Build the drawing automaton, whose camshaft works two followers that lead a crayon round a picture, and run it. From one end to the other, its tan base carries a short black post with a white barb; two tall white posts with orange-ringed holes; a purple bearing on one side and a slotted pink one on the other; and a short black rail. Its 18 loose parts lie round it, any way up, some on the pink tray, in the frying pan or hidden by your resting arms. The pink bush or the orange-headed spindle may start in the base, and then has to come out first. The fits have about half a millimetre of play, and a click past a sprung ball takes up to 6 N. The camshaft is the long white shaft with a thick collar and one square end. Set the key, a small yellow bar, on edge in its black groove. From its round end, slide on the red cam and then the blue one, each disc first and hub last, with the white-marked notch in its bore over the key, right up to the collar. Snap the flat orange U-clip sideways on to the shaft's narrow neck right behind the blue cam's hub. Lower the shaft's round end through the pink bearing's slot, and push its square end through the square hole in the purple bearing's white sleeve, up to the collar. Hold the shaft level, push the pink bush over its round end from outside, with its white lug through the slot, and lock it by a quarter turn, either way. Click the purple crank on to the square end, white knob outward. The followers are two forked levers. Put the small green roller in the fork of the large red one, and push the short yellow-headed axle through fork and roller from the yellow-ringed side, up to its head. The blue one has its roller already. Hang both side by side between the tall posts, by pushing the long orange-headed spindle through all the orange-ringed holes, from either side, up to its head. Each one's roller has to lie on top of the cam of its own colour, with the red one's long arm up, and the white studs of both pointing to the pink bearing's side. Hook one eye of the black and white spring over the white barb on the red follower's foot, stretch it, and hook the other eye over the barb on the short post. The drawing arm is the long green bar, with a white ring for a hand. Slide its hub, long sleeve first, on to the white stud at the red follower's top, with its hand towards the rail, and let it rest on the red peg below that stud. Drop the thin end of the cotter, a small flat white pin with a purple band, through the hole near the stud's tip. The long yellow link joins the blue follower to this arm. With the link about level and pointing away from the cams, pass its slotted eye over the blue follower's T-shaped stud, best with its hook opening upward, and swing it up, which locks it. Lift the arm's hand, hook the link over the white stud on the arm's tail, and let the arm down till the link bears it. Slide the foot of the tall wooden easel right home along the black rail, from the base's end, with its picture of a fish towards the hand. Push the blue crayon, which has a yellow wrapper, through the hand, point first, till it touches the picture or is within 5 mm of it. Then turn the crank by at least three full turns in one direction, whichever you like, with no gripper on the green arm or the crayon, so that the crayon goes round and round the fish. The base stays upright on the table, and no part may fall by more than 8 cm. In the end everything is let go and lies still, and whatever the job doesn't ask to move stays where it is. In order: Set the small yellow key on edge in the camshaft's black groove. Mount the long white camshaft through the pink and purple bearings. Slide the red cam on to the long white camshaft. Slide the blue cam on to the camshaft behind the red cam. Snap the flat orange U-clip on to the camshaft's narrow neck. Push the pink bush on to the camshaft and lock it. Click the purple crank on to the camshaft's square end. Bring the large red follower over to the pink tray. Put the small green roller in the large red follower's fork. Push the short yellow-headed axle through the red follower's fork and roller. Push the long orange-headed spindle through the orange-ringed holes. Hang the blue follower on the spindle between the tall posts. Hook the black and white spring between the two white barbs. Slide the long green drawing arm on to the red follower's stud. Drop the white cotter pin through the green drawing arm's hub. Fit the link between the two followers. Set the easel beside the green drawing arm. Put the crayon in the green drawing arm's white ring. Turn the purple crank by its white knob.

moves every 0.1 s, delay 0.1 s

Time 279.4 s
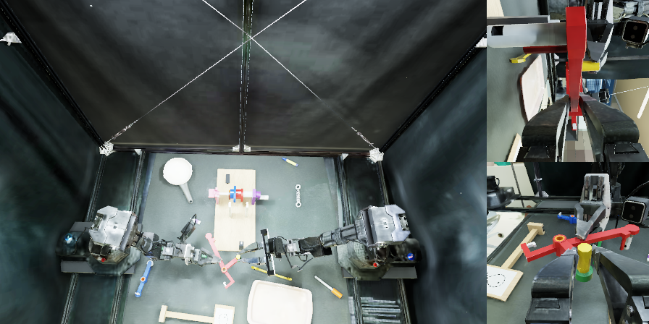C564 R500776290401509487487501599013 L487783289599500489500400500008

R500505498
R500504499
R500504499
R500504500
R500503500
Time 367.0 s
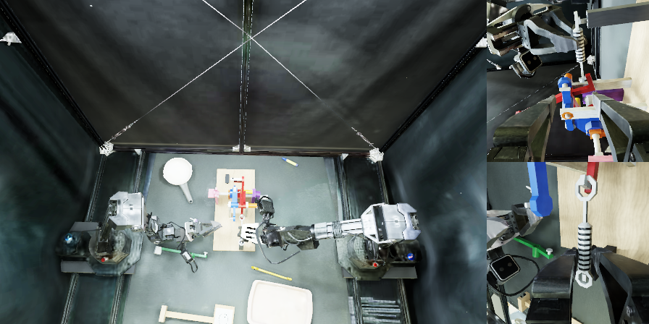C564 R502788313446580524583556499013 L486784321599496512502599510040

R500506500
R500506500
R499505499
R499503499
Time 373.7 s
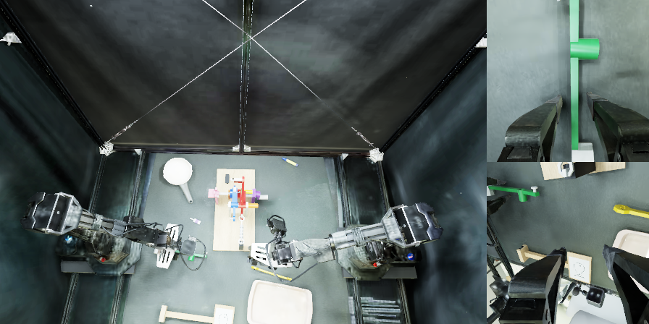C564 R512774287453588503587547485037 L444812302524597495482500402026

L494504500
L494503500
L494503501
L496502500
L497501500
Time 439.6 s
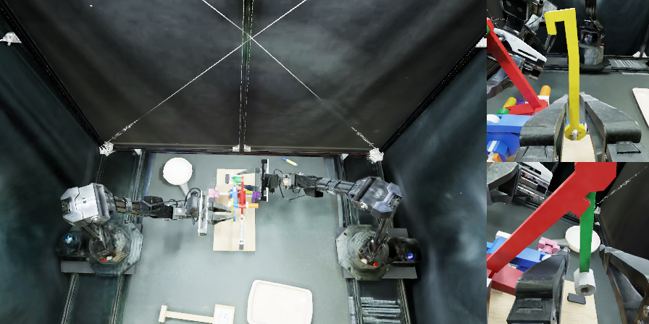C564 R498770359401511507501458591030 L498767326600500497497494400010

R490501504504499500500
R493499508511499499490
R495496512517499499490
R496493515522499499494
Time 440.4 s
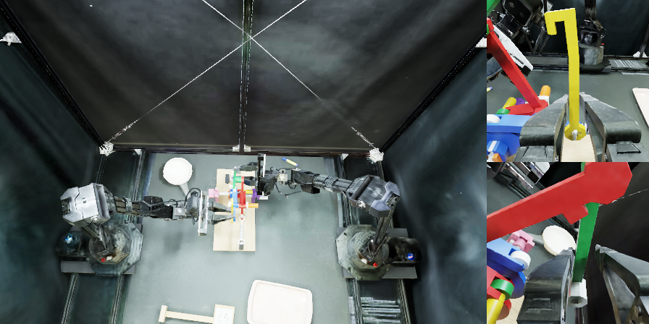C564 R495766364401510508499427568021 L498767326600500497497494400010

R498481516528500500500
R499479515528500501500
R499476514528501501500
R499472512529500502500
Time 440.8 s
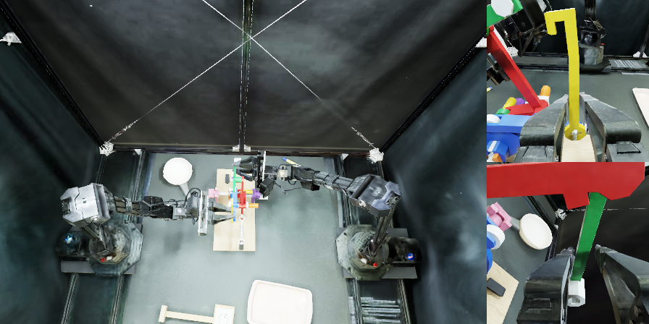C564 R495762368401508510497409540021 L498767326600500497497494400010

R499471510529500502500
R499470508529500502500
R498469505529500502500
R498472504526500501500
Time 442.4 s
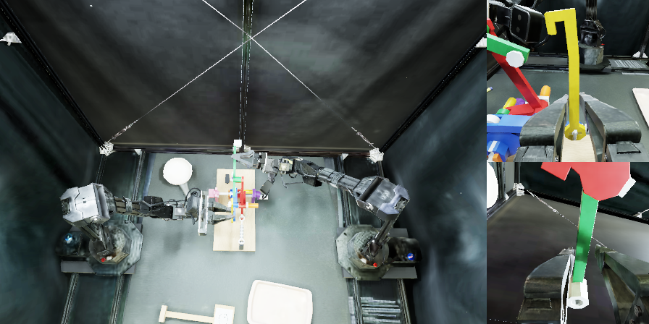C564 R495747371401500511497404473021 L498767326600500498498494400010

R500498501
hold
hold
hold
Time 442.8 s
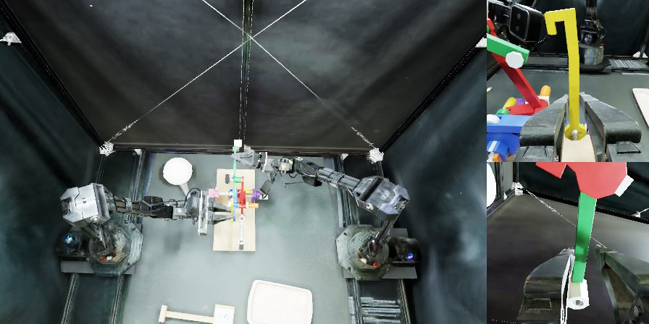C564 R495747371401499511497404472021 L498767326600500498498494400010

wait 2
L500500504493500500491
L499500506486500499491
L499501507484500499491
L500501507486500498491
L500502504488501498491
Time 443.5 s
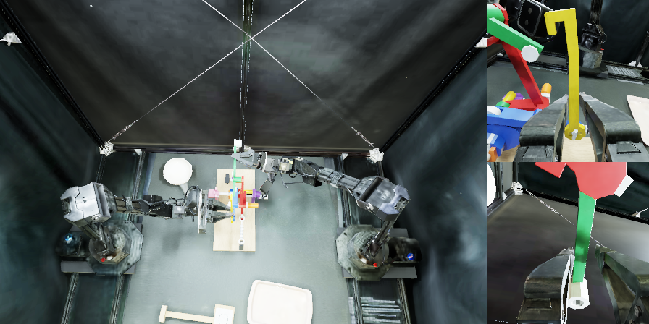C564 R495746371401499511497404472021 L498767328600499498498479402010

L500502504489500499491
L500502504492500499491
L501501503493500499491
L501502502495500499491
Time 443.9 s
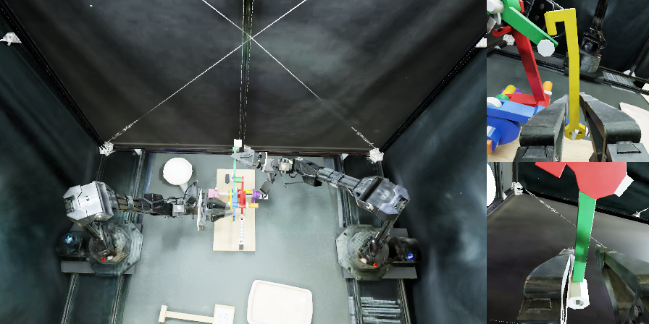C564 R495746371401499511497404472021 L497768330600498499498468405010

L501501501496501499491
hold
hold
hold
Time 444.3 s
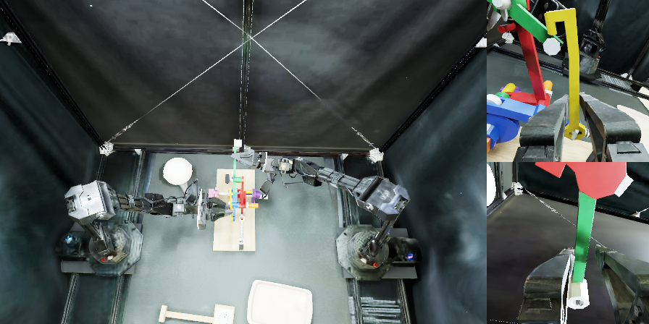C564 R495746371401499511497404472021 L497768330600497499498465406010

hold
hold
hold
hold
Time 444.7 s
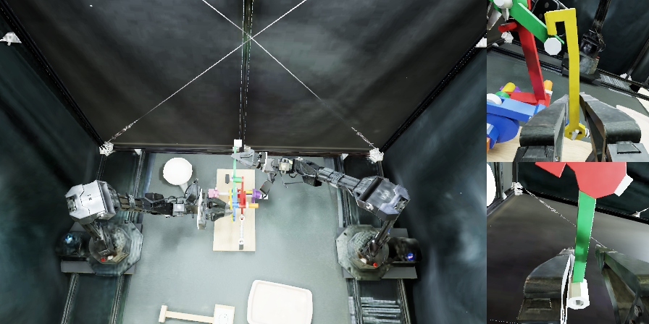C564 R495746371401499511497404472021 L497768330600497499498464407010

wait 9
L500500501499500501491
L501500501498500502491
L500500501
hold
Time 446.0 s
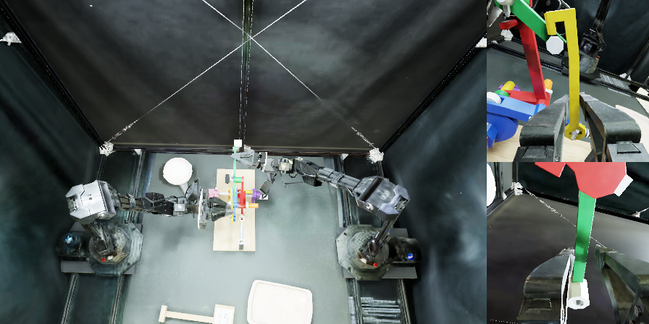C564 R495746371401499511497404472021 L498768331600498499498462407010

L499498500
L499498499
L499498500
hold
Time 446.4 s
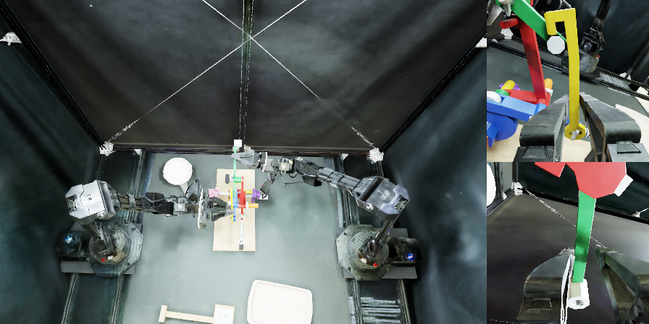C564 R495746371401499511497404472021 L498768331600499498498462407010

hold
hold
hold
hold
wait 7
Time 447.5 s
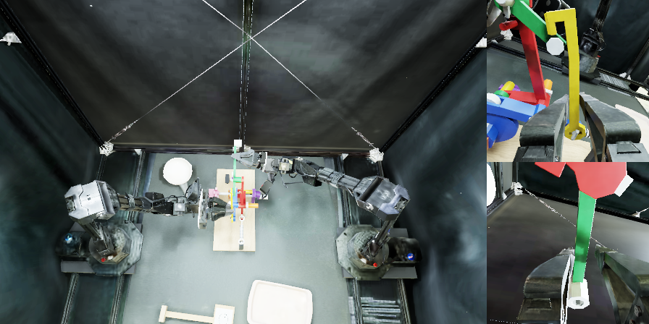C564 R495746371401499511497404472021 L498768331600498498498462407010

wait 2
L500500501498500500491
L500502503496500501491
L500502503495500501491
L500503502495501501491
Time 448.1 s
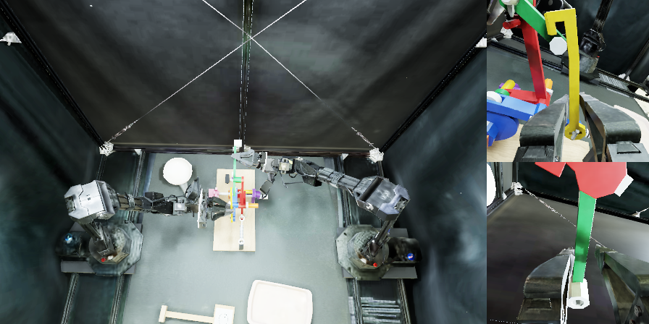C564 R495746371401499511497404472021 L498768331600499498498460409010

L501502501496501501491
L501502501
L501501501
L502501501
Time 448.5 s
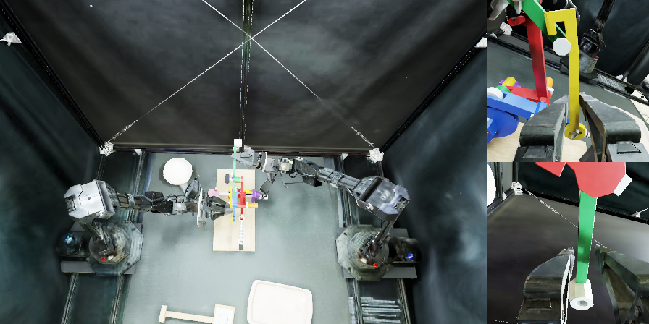C564 R495746371401499511497404472021 L497768331600499498498456410010

L502501500
L501502501
hold
hold
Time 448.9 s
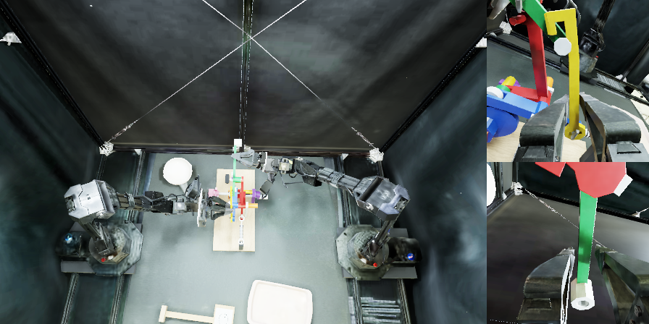C564 R495746371401499511497404472021 L497769331600499498498456410010

hold
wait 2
L500500501500500500516
L499500500500500500516
L490500500500500500512
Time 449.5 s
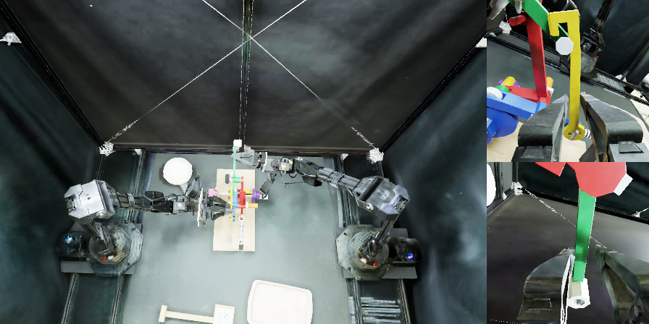C564 R495746371401499511497404472021 L497769331600499498498456410018

L481500500
L469500501
L461500500
R500503500496501499500 L471501500
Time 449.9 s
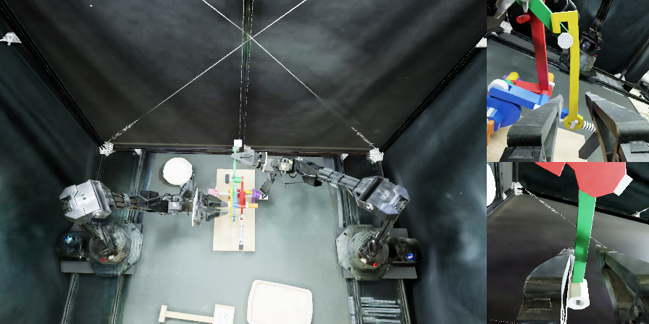C564 R495746371401499511497404472021 L491768332600499497497456410024

R501506502491503499500 L484501498
R501509503487502500500 L494501497
R501512501484501500500 L496502498
R501516500483500500500 L496501499
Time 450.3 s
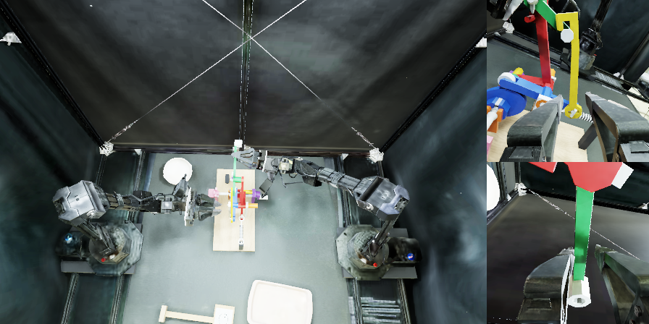C564 R495747372401500514497402482021 L487768332600499498497456410024

R501518500483500500500 L496501499
R500520500483500499500 L497501499
R500522500482500499500 L498501499
R500523498483500499500
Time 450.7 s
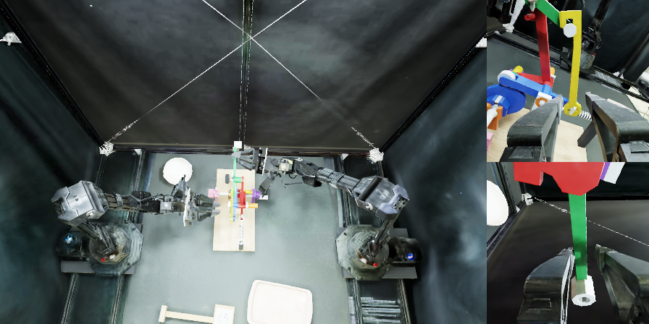C564 R495750372401502514499400501021 L486768332600499498497456410024

R500523497483500499500
R500519498488500499500
R499515497493500498500
R499512498496499498500
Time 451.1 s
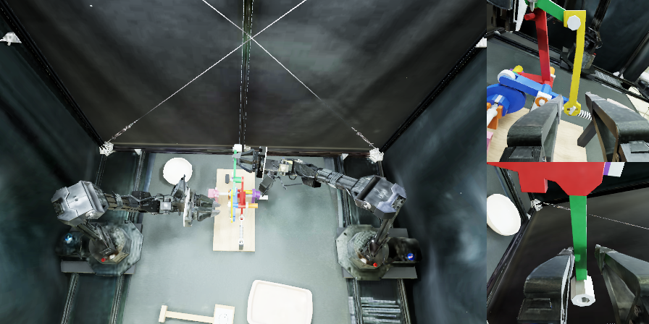C564 R495753372401503514499401515021 L486768331600499498497456410024

R499511498497500498500
R499510497
R499511498
R500509498
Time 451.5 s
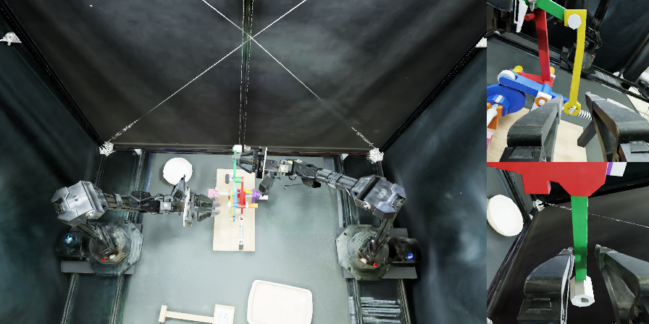C564 R495754372401504514498402517021 L486768331600499498497456410024

R500506499
R500502500
R500502500
hold
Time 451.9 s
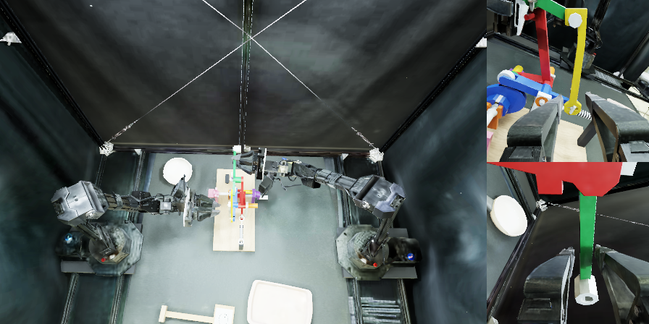C564 R495756372401505514497402518021 L486768331600499498498456410024

hold
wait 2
R511497497499499500500
R522495494
R527485489497498499506
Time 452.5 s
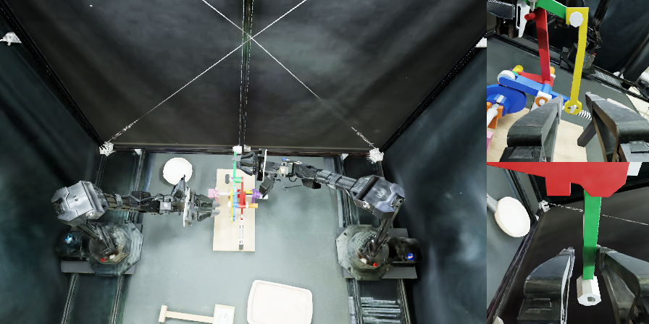C564 R497757371401506513497402520021 L486768331600499498498456410024

R527479485494497498506
R524468480491496497513
R522462476489495495510
R517457475488498495506
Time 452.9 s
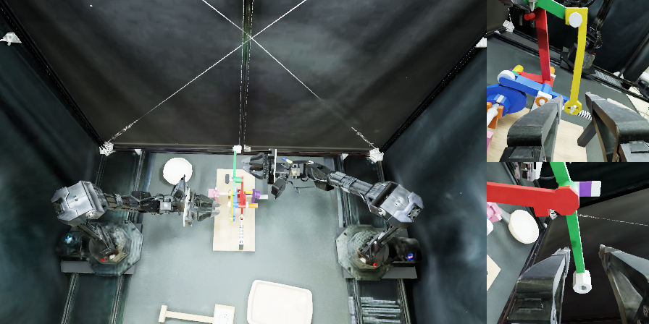C564 R504750364401511507492405532032 L486768331600499498498456410024

R513457475487501495500
R502461476486504496500
R491464473486505498500
R477469470485507501500
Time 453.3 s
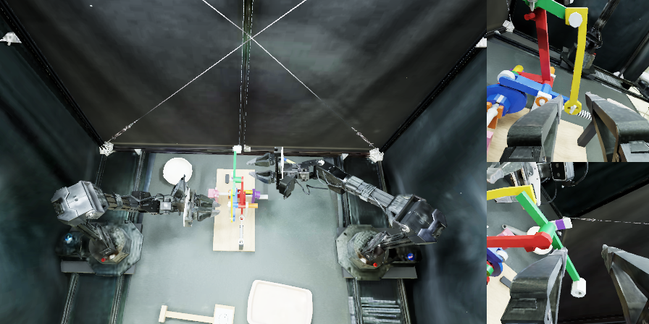C564 R508739355402519506487416552035 L486768331600499498498456410024

R467474468484508502500
R457486460482508502500
R452493455480508502500
R454507447478508499500
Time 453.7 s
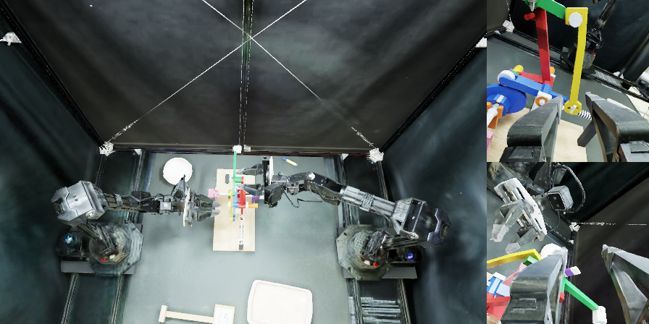C564 R496734342403521511493429570035 L486768331600499498498456410024

R458514442478507497500
R467519440479506494500
R474521438481506492500
R483523437483505491500
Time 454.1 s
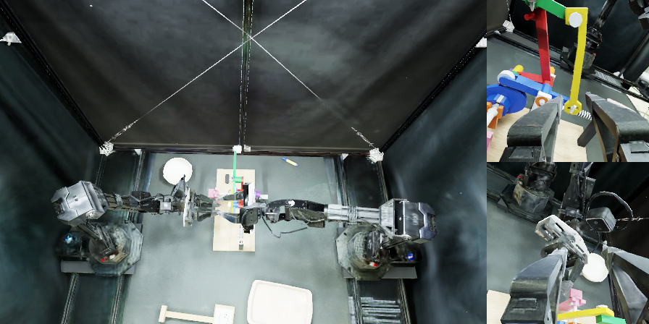C564 R483741321405530513496451587035 L486768331600499498498456410024

R489524437485504490500
R495523437488503489500
R499523438488503489500
R499523439490503489500
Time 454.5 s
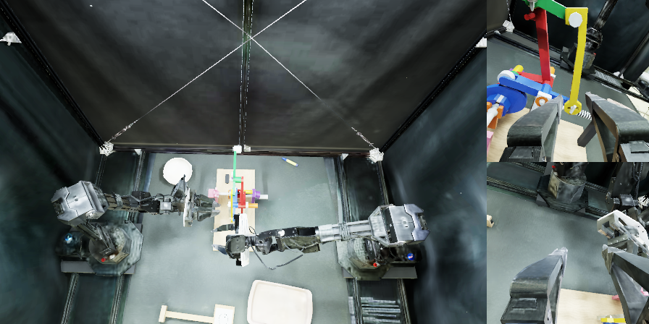C564 R480752298412546510495469595035 L486768331600499498498456410024

R498525442491503490500
R491526446492503492500
R485526449493503493500
R477528454493504494500
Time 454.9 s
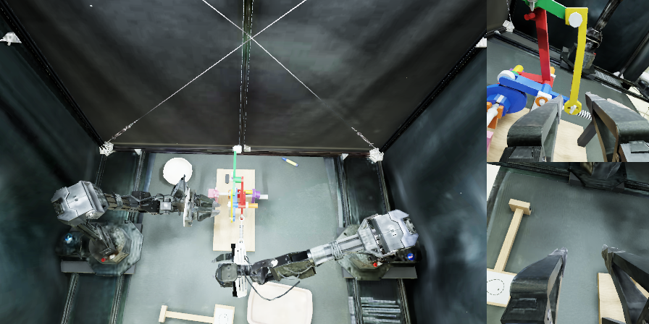C564 R479764277420559507496482598035 L486768331600499498498456410024

R470530457494505496500
R466534459494506498500
R464537460495506500500
R466541462496506500500
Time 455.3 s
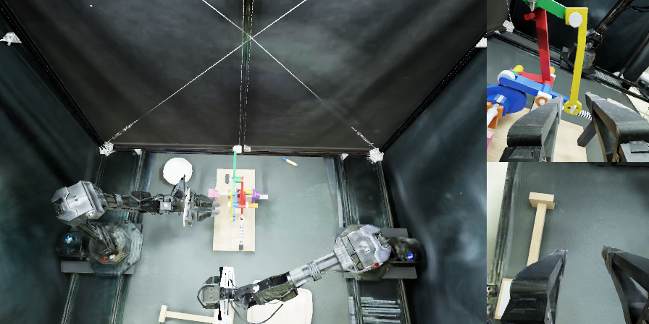C564 R471780262425566508503492600035 L486768331600499498498456410024

R468542463496506501500
R473542462496505502500
R476543463496505502500
R483523475498503503500
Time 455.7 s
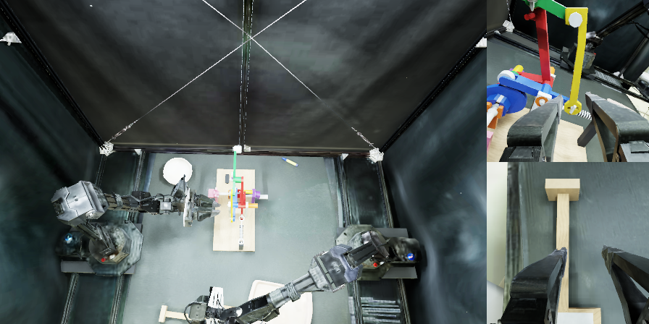C564 R462800249428569510512498599035 L486768331600499498498456410024

R489501489500500503500
R490486498501499504500
R490482502501500504500
R491484502501500504500
